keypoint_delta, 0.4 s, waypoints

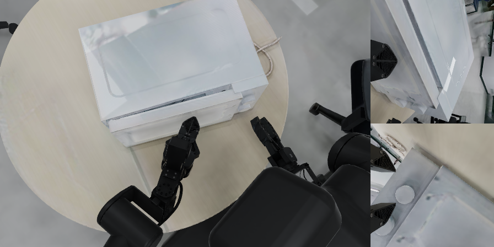R 217 987 244, -46 11 88, -55 -82 -18, 52. L 20 880 213, 29 47 83, 94 0 -33, 0. Camera 1097, 0 97 23, 100 0 0

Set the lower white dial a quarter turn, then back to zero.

R502500500504504502499496502 L500500506496500502496500501
